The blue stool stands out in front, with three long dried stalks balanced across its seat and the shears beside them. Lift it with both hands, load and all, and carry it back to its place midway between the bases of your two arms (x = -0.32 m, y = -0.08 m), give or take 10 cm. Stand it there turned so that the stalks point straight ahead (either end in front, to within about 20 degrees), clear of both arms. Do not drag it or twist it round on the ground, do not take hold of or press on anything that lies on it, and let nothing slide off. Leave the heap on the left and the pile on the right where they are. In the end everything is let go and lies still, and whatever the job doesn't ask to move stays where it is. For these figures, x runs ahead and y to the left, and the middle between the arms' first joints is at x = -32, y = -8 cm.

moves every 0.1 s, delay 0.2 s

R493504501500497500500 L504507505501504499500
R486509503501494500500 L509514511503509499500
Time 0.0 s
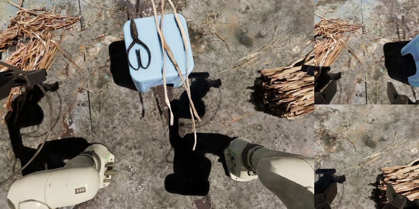C586 R631623291498589545600502502088e619573143 L410618285499587549600499504088e433573136

R477514505501491501500 L514524518504513497500
R474516505502490501500 L516527520505515497500
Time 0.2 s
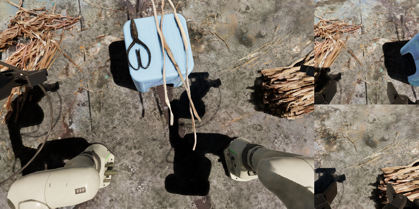C586 R629625291496589545600501506088e620573143 L412620287502587550600499498088e430573137

R483510503501493501500 L510517514503510497500
R483511503501493501500 L510516513503509497500
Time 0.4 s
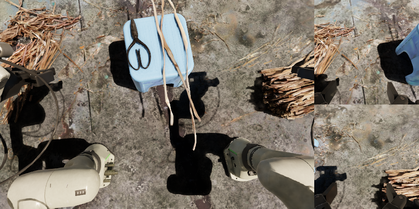C586 R623628292492589545599502513088e623573143 L415626291510585552599497486088e425571138

R479513503501491501500 L512519515504513498500
R478514504501492502500 L513521516504512497500
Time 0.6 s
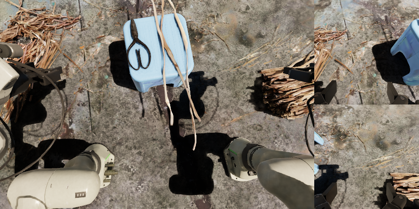C586 R621629293490588546598502518088e625572143 L417629293514584553598496481088e421569141

R480514504502492501500 L513522517504512497500
R479514503502490501500 L513520517504513498500
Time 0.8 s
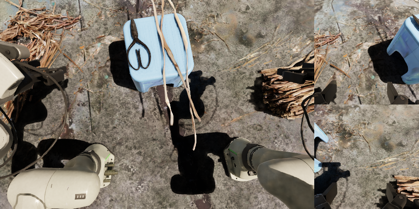C586 R615633293486588545597503524088e628572144 L420634297521582553596494471088e416566144

R479513502501492501500 L512520515503511497500
R479513502501492501500 L513522517504511497500
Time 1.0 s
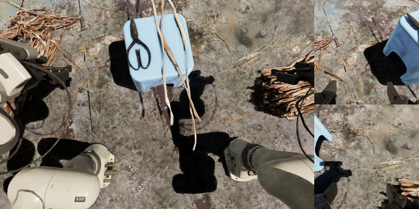C586 R611635294483587546595502531088e631571145 L423638300527580553592494462088e410564149

R478513502501490501500 L514521518505514497500
R479514501501492502500 L512520516504512497500
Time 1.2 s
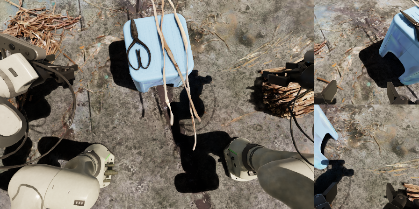C586 R606639294479587545592502539088e634570147 L426643303534578553588494452088e402561156

R480514502501492501500 L512520518504511498500
R478514501502491500500 L513520518504513498500
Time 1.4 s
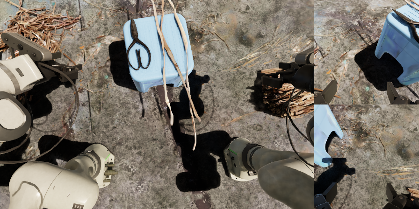C586 R602641294476587544590503543088e636569149 L428647306539576552584494446088e398560161

R479513500501492501500 L511521515503511497500
R479514501501492502500 L511520518504512497500
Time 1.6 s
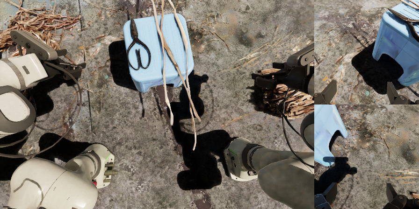C586 R598644294474586543587502549088e639567152 L431651309544574550578495438088e392559169

R479515500501490501500 L513520518505514497500
R479514500501492501500 L511521515503511497500
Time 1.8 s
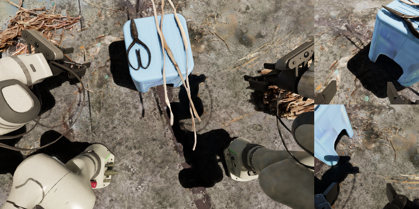C586 R594646294471586542584502554088e641566155 L433655312549573548573496432088e385560177

R479514500501493501500 L512520517503511498500
R478514500502491501500 L512522517504514498500
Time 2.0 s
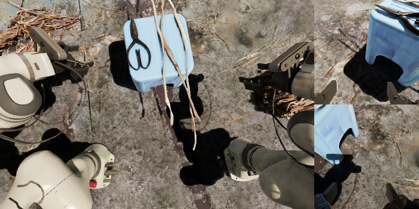C586 R589650294467585540580503559088e644564159 L436660315556570545566495425088e380562184

R479514499501492501500 L511521516503512497500
R479515500501492501500 L512520517504511496500
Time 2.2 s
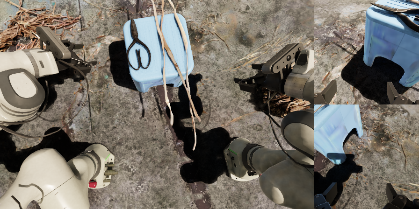C586 R585652293465585539576502565088e645561163 L439664318560569541558497419088e375565193

R478515499501490501500 L512521517505513498500
R479514499501492502500 L512521515503512497500
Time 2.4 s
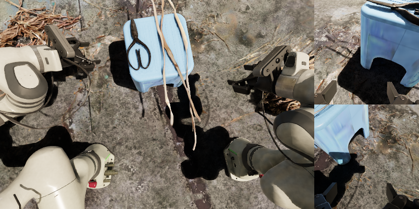C586 R581655293463585538573501569088e647559169 L441667321565566538552498415088e370569200

R479515499501492501500 L512520518503512497500
R478515498502491501500 L512522516504514498500
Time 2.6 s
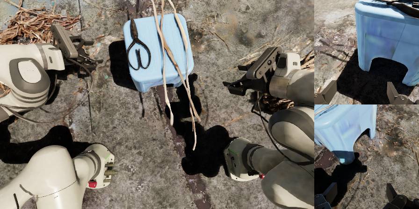C586 R576659293459584535568502573088e649557174 L444673325570563534544499410088e367573207

R480514498501492501500 L510521514503511498500
R480515499501492501500 L512522517503511498500
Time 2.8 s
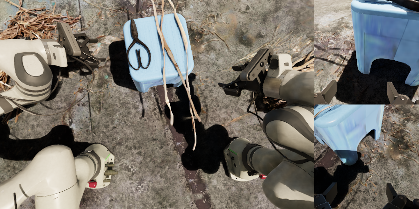C586 R572661292457584534563501578088e649555181 L447676327573562528534502406088e364578214

R480514498501491501500 L511520515504513498500
R479514498501492502500 L511520516503512497500
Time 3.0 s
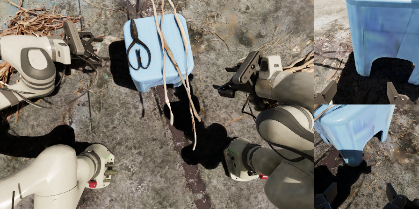C586 R568664292455583532558500581088e650554188 L449680330576560524528504404088e362584220

R484512499501495501500 L509517515502509498500
R487509499500495500500 L506513509502508499500
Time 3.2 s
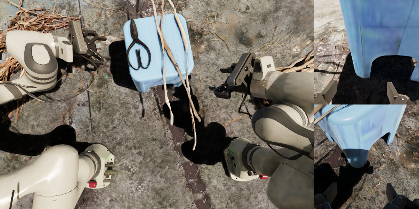C586 R563668291452583529553501585088e650553195 L452685334580558519519506402088e361589226

R489507499500496500500 L505510507502507500500
R491507501500497501500 L505510507502505499500
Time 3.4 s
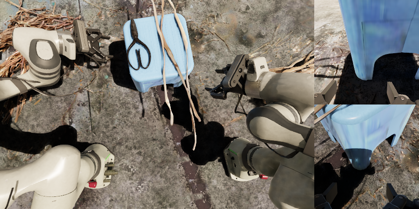C586 R561669290451583528550500587088e650552200 L453687335581557515513507401088e360593230

R494505500501497501500 L504508505501503499500
R495504500 L503505504500503499500
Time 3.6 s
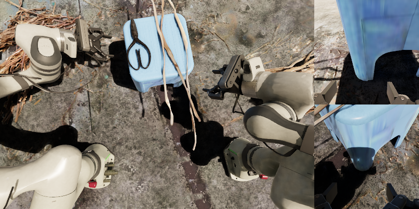C586 R559671290450582527548500588088e650552203 L455690337581557513509509401088e361595232

R495503500500498500500e494498508 L502505504501504500500
R494505500 L503506505501504500500
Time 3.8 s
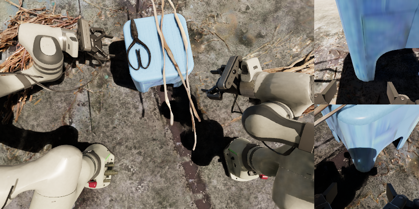C586 R558671290449582526546500589088e650552205 L455690337582556511508509401088e361597234

R494505500500498500500 L504507505501503499500
R495504500 L503506503501503499500
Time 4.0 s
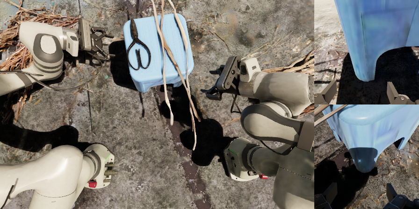C586 R557672290449582525545501589088e649552207 L456691338582556509505510401088e361598236

R498502500 L501504502
hold
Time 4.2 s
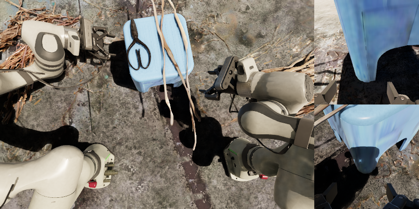C586 R556673290448582525544501590088e648552209 L457693339583555508503511401088e361599237

hold
hold
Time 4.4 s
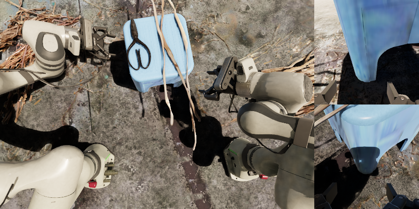C586 R556673290448582525544500590088e648552209 L457693339583555508502511401088e361600237

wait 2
R493503505 L508506501
R486506509 L516511502
R480508513 L524516504
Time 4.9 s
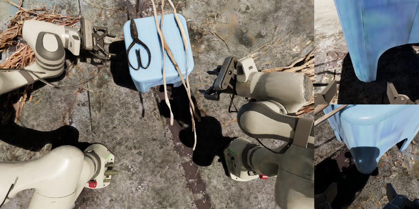C586 R555674290448582525544501590088e647552212 L457693339583555507502510401088e361601238

R479509513 L525517505500500500500
R480508512 L524517504
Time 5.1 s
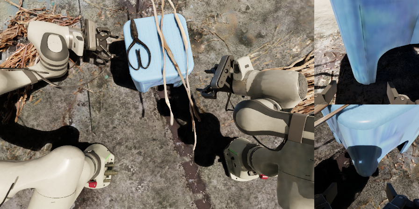C586 R551675293449582525544500590088e644551217 L462697339583555507502510401088e363603241

R481507511 L523516504
R484505509 L521514502
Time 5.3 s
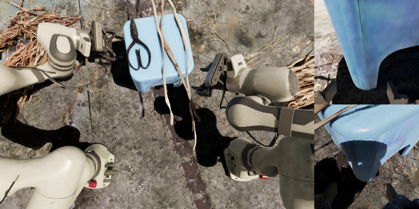C586 R546677296448582525544500590088e639552224 L469701340583555507501510401088e365606246

R487504507 L517512501
R491503505500500500495 L512508501
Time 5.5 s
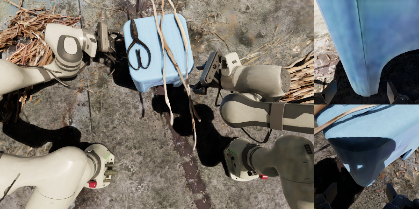C586 R543678297448582525544500590088e637552227 L472703340583555507501510401088e366607248

R493503504500500500495 L509506502
R495502502500500500491 L506504502
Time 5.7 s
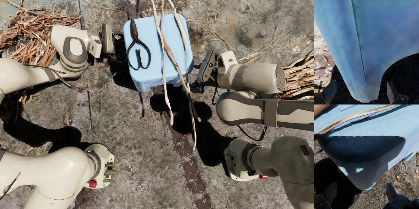C586 R541678298448582525544500590087e635552230 L475705340583555507501510401088e367609250

R497501501500500500494 L504503501
R499501500500500500489 L501501501500500500483
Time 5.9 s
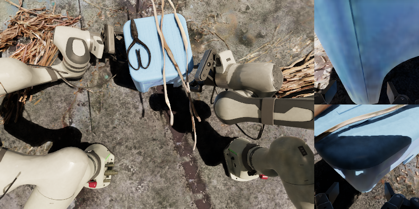C586 R540679299448582525544500590081e634552231 L476706340583555507501510401088e368610251

R500501500500500500493 L500500501500500500483
R498500500500500500495 L500500501500500500475
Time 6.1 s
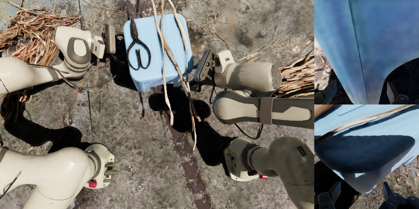C586 R540679299449582525544500590075e634552231 L477706340583555507501510401085e368610251

R498500501 L501500500500500500485
R497500502 L500500500500500500483
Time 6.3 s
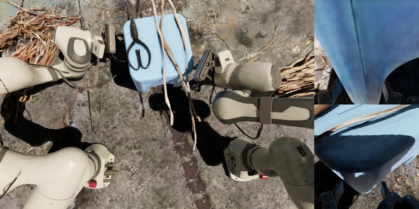C586 R539679299449582525543499590070e634552231 L477706341583555507501510401068e368610251

R497501502 L502502497500501500490
R496500502 L502502497500501500488
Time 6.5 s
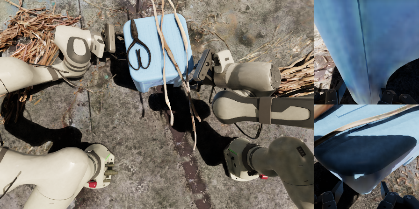C586 R539679299449582525543499590070e633552232 L476706342583555508502511401059e368610251

R496499504 L502502497499501500491
R497497504 L502501497499501500491
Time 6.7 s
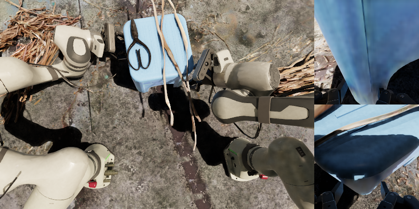C586 R538679299449582525543500590071e633553232 L476706342583555508502511401055e368610251

R497496504 L502500497499501500491
R497492504 L502496497
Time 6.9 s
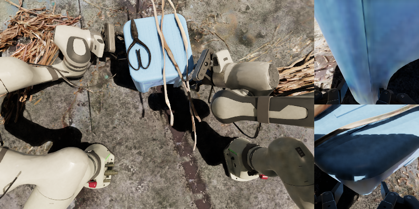C586 R538680299449582525543500590071e633553232 L476706342583555508502510401055e368610251

R497487504 L502492497
R497481503 L502484496
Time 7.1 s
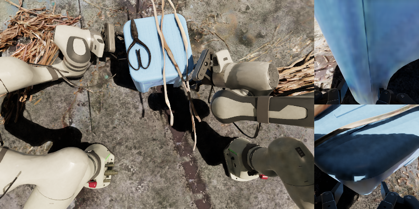C586 R538679299449582525543500590071e632552231 L476706342583556508502510401055e368610251

R499478503 L503477497
R499477503 L502473497
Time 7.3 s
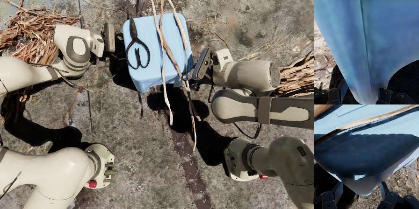C586 R538676300449582525543500590071e633551228 L476705342583556507503509400055e368608251

R499477503 L502474496
R499486502 L503483496
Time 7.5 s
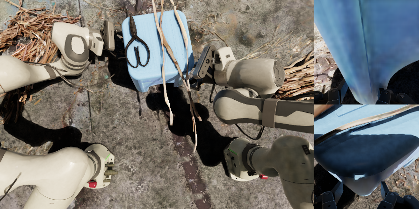C586 R538672300449582525543500590071e633550224 L476700342582556507502509400055e368606250

R499493502 L503491496
R499498503 L503496497
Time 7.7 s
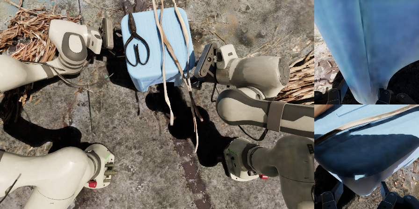C586 R538669300449582525543500590071e634549221 L476697342582556507503509400055e368605249

R499497504 L503495498
R499497504 L503494498
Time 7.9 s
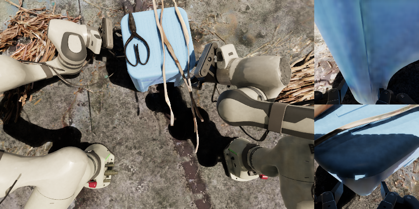C586 R538669299449582524543500590071e634549221 L476697342582556507502509400055e368604249

R499496504 L503495498
R499496504 L503495498
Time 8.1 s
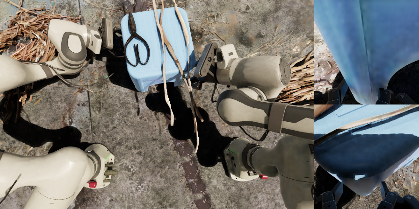C586 R538669299449582524543500590071e634549221 L476697342582556507502509400055e368604249

R499496504 L503495498
R499496504 L503495498
R499496504 L503495498
R499496504 L503495498
R499496504 L503495498
R499496504 L503495498
R497496496501502501500 L503495493501503499490
R495496488501503501500 L503495488501504499490
R492495476501505501500 L503494480501506499490
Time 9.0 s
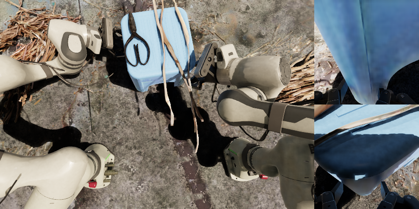C586 R538669299449582524544500590071e634549220 L476697341582556507502509400055e367604248

R491494471501506500500 L503493475500506499490
R493494481501504500500 L502493481500505499490
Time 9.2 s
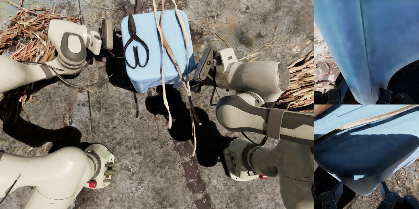C586 R536670294449582526546500589071e633548217 L476697338583556505499510400055e367604247

R494494482501504500500 L503493481500505499490
R493493478501505501500 L503492479500505499490
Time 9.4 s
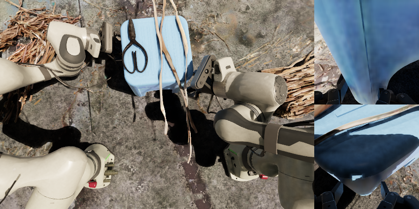C586 R534669287451582528549500587071e632548214 L476697334583556502495510401055e366604246

R491492468501507501500 L504491472500507499490
R494493482501504501500 L502492480500504499490
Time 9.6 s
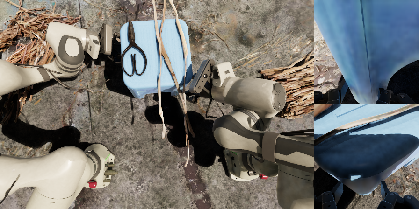C586 R533669282452583529551500586071e631547209 L476696331583556499492510401055e365603244

R495493484501504500500 L503492482500504500490
R494492480501505500500 L504492478500504500490
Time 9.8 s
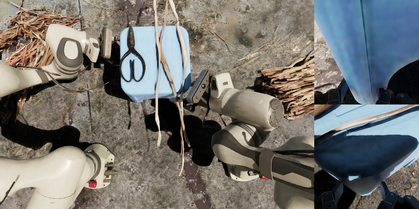C586 R532668276452582530554500584071e630547205 L476695326583555496489510401055e364602242

R492490468501506501500 L504491469500506500490
R495492482501504501500 L502491479500503499490
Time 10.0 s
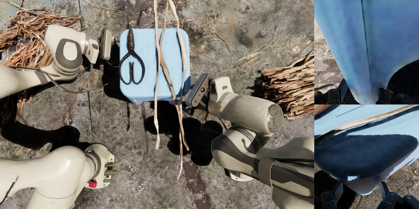C586 R531667271453583532557500582071e630547199 L476695324583556494486510401055e363601241

R497493485501503500500 L503492481500503499490
R496494479501505500500 L504492478500504499490
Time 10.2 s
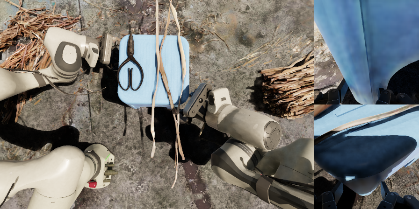C586 R529666265453582533558500581071e630547193 L476694318583556492484510402055e362600239

R494491468501506500500 L504491468500506499490
R497492482501503501500 L503491478500503499490
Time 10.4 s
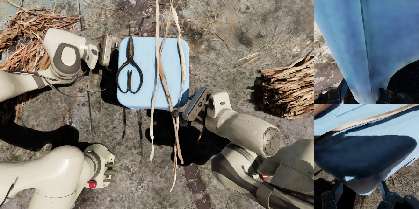C586 R528666260455583534561501580071e631549186 L477693315582556490482510402055e361599237

R498494485501503500500 L503493480500503500490
R498496480501504500500 L504494476500504500490
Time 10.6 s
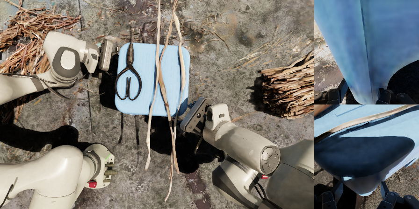C586 R527664253455582535562501578071e633551178 L477692310583555488479510403055e360598234

R496494467501505500500 L506493466500505500490
R499493482502503500500 L504493476
